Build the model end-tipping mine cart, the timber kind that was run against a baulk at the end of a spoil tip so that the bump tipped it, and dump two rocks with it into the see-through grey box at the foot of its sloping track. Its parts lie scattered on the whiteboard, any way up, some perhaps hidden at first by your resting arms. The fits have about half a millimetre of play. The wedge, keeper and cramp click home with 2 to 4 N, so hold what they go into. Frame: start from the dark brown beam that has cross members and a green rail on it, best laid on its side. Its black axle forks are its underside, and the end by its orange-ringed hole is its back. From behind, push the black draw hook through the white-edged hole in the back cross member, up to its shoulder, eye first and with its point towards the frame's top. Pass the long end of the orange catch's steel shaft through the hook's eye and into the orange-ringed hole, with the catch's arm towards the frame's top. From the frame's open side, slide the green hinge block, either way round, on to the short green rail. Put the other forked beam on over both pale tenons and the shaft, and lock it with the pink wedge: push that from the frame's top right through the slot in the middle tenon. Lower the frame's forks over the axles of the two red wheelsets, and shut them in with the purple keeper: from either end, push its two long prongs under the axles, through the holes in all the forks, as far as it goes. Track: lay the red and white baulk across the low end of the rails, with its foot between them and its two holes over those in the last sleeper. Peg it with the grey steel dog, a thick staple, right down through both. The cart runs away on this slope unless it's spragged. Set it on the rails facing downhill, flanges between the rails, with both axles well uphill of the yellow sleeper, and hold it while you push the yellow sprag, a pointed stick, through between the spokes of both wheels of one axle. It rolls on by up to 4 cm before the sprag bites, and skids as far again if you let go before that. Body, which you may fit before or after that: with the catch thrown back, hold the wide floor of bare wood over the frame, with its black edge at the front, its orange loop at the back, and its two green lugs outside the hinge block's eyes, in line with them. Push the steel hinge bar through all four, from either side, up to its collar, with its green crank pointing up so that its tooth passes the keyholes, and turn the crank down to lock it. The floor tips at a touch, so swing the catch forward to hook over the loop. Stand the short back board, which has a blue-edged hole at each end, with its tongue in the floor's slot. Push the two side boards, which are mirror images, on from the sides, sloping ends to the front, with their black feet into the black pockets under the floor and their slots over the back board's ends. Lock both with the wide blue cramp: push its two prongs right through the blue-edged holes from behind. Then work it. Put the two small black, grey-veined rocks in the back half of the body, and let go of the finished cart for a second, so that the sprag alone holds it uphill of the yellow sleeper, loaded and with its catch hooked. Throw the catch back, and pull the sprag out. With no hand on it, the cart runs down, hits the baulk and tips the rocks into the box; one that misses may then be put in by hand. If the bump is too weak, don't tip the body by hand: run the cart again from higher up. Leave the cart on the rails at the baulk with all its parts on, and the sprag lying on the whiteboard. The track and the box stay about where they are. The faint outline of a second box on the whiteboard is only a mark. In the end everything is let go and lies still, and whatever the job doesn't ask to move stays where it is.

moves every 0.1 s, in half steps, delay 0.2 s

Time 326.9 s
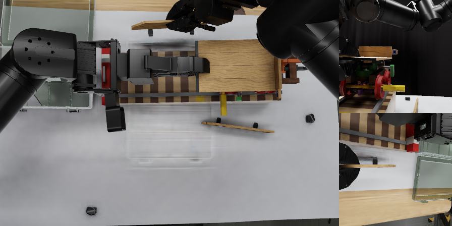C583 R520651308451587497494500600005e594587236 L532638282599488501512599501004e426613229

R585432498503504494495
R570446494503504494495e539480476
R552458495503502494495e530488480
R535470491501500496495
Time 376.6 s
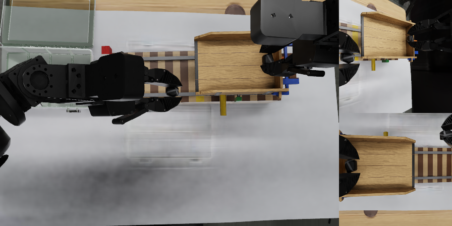C583 R556625282487599501499499600022e618564221 L516624269579561503501504400017e400603222

R502518498 L507486509
R502520498 L503494504
R502520498
R502518498
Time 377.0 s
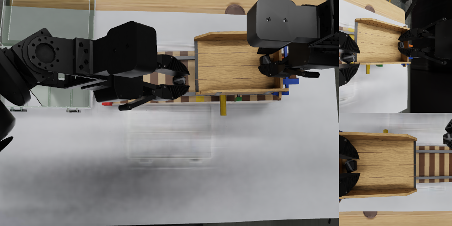C583 R556628282487599501499499600022e618565221 L518621271579561502501501400017e404601227

R502514498
R500516498
R500516498
R501512496
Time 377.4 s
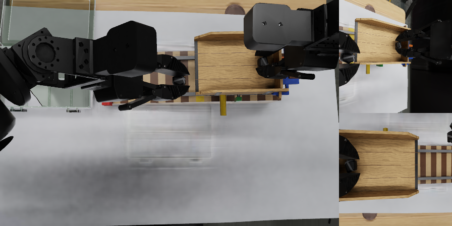C583 R556631282487599501500499600022e618566221 L518621271579561501501501400017e404601227

R502506498
hold
hold
hold
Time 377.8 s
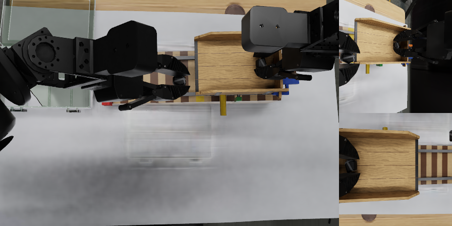C583 R556633282487599500499500600022e618567221 L518621271579561501501501400017e404601227

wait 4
R500500500500500500514
R500500500500500500511
R500500500500500500509
hold
hold
hold
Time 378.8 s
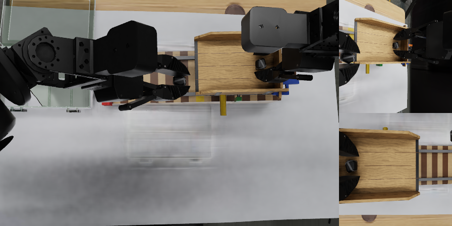C583 R556633282487599500499500600031e618566221 L518621271579561501501501400017e404601227

hold
R502488500
R504474499
R504464501
R502464502
R501456506504498514500 L528502510
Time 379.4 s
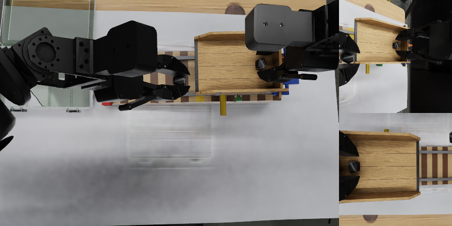C583 R557629281487599499500501600031e619565219 L518621271579561501501501400017e406602228

R501448510508498525500 L555504519
R512460516511500533500 L568506523
R512476514509500535500 L566506527
R520488511505500536488 L566506527
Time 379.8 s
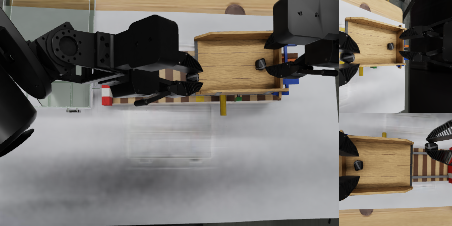C583 R557621283471596503497496600031e623564213 L527622274579561501500500400017e412602232

R521490509505500538488 L566508527
R530496510503500538480 L564510526
R533498508501498538485 L562510524
R539504507499500536480 L553518519
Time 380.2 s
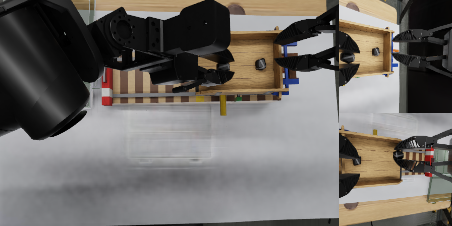C583 R560619284446584505497492600019e627565203 L540623279579561500500500400017e424602237

R545508506497500537486 L542526512
R544512500494500533494 L529530506
R542516498493502525500 L521528503
R534514499493500519500 L514526502
